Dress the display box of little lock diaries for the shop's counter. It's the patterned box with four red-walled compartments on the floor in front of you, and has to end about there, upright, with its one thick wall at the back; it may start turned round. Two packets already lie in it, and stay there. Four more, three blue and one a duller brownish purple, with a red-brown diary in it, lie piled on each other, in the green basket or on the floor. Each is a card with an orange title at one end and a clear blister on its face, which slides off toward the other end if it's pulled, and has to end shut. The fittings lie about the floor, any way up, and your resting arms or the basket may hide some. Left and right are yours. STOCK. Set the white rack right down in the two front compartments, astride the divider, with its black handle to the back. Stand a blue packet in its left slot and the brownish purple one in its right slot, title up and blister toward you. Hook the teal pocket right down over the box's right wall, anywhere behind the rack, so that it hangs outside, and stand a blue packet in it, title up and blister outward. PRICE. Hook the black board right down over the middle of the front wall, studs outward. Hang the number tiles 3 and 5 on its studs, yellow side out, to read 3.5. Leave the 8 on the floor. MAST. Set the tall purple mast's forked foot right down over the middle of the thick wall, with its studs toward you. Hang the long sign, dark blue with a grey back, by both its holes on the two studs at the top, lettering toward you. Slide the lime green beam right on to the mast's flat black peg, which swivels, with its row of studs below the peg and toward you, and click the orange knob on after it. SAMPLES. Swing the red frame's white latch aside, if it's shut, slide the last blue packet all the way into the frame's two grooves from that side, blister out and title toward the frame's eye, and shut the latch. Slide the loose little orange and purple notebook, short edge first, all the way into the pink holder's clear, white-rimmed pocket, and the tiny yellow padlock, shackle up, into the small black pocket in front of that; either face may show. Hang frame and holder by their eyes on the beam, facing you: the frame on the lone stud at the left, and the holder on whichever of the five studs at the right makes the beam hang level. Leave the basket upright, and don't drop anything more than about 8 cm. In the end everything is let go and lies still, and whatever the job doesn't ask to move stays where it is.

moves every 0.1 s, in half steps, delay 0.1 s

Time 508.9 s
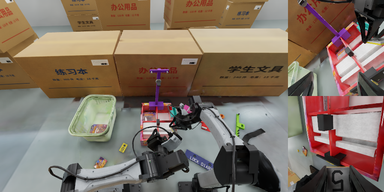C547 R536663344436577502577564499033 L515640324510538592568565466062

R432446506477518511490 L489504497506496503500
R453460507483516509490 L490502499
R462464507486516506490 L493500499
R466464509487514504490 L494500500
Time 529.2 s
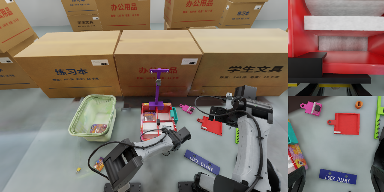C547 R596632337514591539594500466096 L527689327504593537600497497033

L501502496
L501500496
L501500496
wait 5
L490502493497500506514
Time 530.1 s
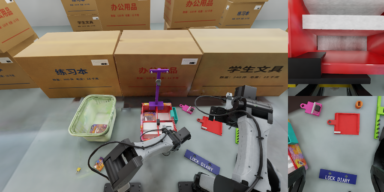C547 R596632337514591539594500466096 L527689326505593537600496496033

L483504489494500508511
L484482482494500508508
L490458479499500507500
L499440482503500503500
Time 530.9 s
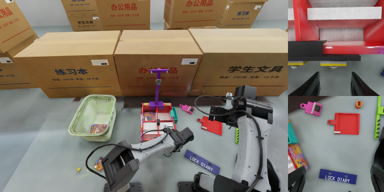C547 R596632337514591539594500466096 L527683322504594533600498495044

L500466503506496497500
L503468506507496496500
L504468507508498494500
L504470507508498494500
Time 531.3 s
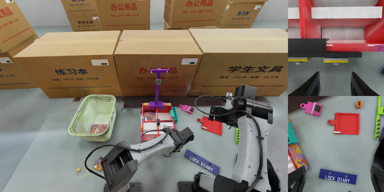C547 R596632337514591539594500466096 L526683321503594533600499495044

L504470507508498494500
L504474507507498496500
L503482506507498499500
L499492504
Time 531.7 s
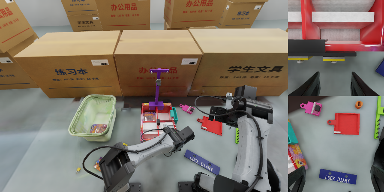C547 R596632337514591539594500466096 L527679322506594535600495496044

L497500503
L497500503
hold
hold
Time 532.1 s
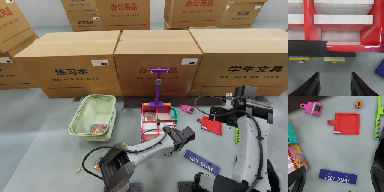C547 R596632337514591539594500466096 L527679322504593536600497497044

hold
hold
L472496506499506504505
L443488511499510510505
L418482514499514516500
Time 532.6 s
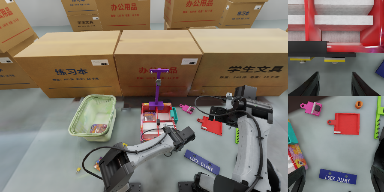C547 R596632337514591539594500466096 L526677323505593537600497495048

L419490510496512516500
L415496506494514520507
L412500503490514521507
L401496503489514523500
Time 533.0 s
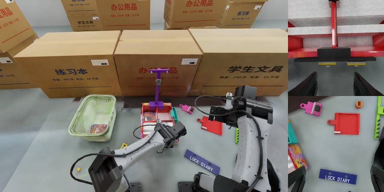C547 R596632337514591539594500466096 L514673326501593537600502492055

L418496500489514520500
L419496499489514520507
L418496500487512518507
L405492504487510518500
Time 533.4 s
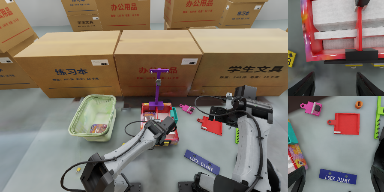C547 R596632337514591539594500466096 L501669328494594535599510489061

L428496499489508514500
L432494500487510513508
L429492506486508511508
L418484514486504511500
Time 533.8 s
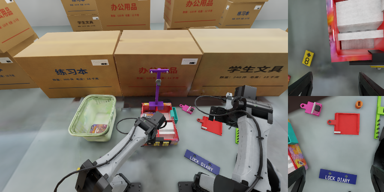C547 R596632337514591539594500466096 L489667330488594531598516488069

L442484510490506504500
L448480510492508503507
L442480510490506501507
L429476517489502503500
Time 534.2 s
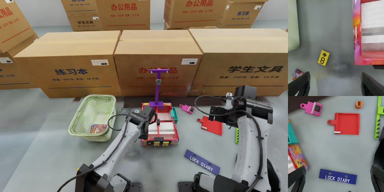C547 R596632337514591539594500466096 L478663332483595528597520490076

L449482511492504500500
L453488513489506500507
L446490514486506497507
L432486523486502497500
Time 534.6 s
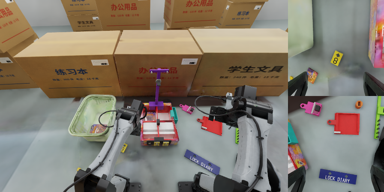C547 R596632337514591539594500466096 L467658335480595526597522493082

L451492518489504497500
L456496518487508496500
L452496520486508494500
L435490528487506493500
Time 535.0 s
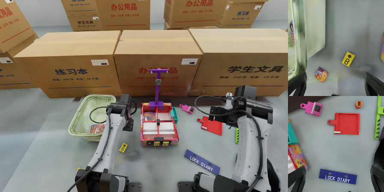C547 R596632337514591539594500466096 L456654338479595522597523494082

L452496523490506493500
L455498523492508492500
L451498527492510492500
L436494535493508490500
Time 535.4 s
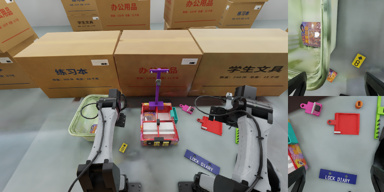C547 R596632337514591539594500466096 L446651342479596519597523495082

L451500530494508492500
L455504531497510489500
L452504534499512487500
L438500545501512484500
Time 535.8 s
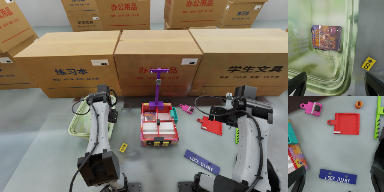C547 R596632337514591539594500466096 L436649346480596519598522495082

L448504538501510487500
L449512537503512486500
L446518537503512486500
L434518544506510486500
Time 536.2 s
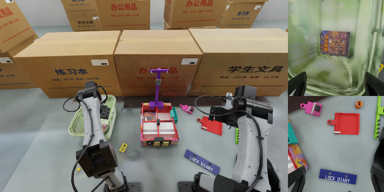C547 R596632337514591539594500466096 L425647351482596520598519495082

L442520538504508487500
L459546530497508483500
L470568524490508479500
L479592521483506475500
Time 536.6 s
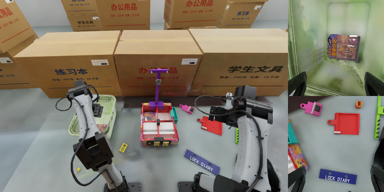C547 R596632337514591539594500466096 L415651354485597518599516495082

L484606521479506473500
L496580516484506479500
L506570506489504480500
L510562496491504483500
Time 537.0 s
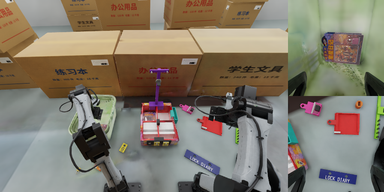C547 R596632337514591539594500466096 L413664355493599507599508493082

L511568489490502482500
L510562493491502483500
L506556497493502484500
L506556500494502483500
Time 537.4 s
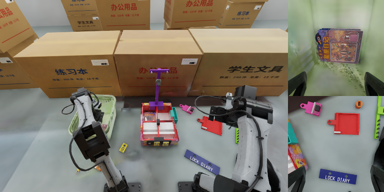C547 R596632337514591539594500466096 L414669353495600503600505492082

L507560496491502483500
L507558496491502483500
L507554496493502484500
L507550496496500484500
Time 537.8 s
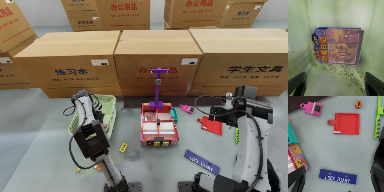C547 R596632337514591539594500466096 L414673353497600500600503492082

L507550496496500484500
L507550496494500486500
L508546497496500484500
L508542497496500484500
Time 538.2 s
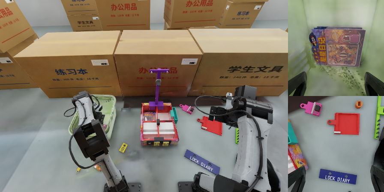C547 R596632337514591539594500466096 L414676352498600498600502492082

L507536499497500486500
L507534499497500486500
L507532499497500486500
L507532499497500486500
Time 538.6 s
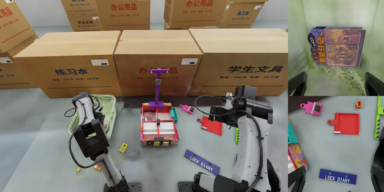C547 R596632337514591539594500466096 L414677352499600498600501492082

L507528499497502489500
L507518499499502493500
L504506501
hold
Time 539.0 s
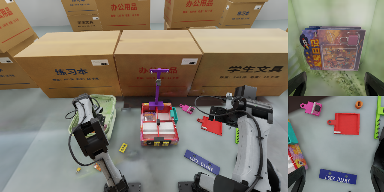C547 R596632337514591539594500466096 L415681352504600496600495492082

hold
hold
hold
L500520503504500501500
L501538504507500501500
